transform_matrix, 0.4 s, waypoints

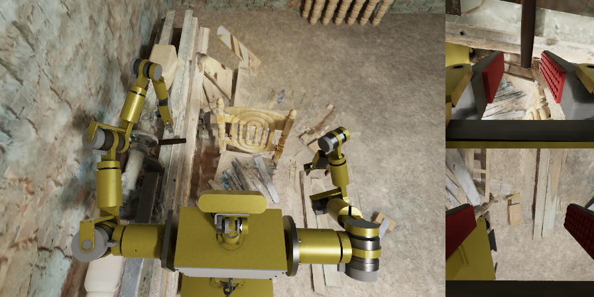R 409 -436 288, -1 -2 -100, -2 -100 2, 83. L 571 296 445, 0 2 -100, 99 14 0, 39. Camera -151 12 1445, 52 2 -86, 3 -100 -1
right matrix: 1.000 -0.024 -0.014 0.409 -0.024 -0.999 -0.021 -0.436 -0.014 0.021 -1.000 0.288; gripper: 0.083
left matrix: -0.143 0.990 -0.001 0.571 0.990 0.143 0.017 0.296 0.017 0.002 -1.000 0.445; gripper: 0.039

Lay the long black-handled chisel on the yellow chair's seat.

right matrix: 1.000 -0.023 -0.013 0.410 -0.023 -1.000 -0.021 -0.436 -0.012 0.021 -1.000 0.288
left matrix: -0.053 0.998 -0.044 0.591 0.998 0.051 -0.037 0.362 -0.035 -0.046 -0.998 0.379; gripper: 0.047
